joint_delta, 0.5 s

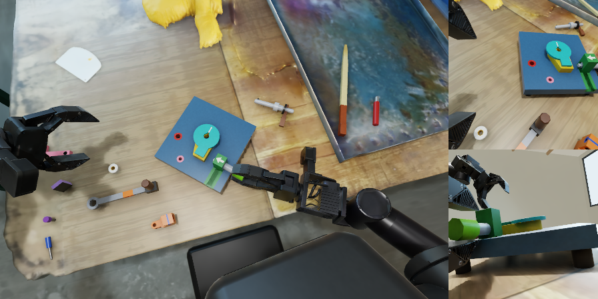R joints 24 -45 16 -122 -121 27 12, 304 -28 73, 49 87 1, -13 8 -99, 39. L joints -147 72 -156 -94 16 -43 -43, 447 282 172, 23 -57 -79, -60 56 -58, 93. Camera 170 38 709, 31 -8 -95, -25 -97 0

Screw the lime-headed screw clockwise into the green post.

R503500497491549488500501 L500500500500500500500499
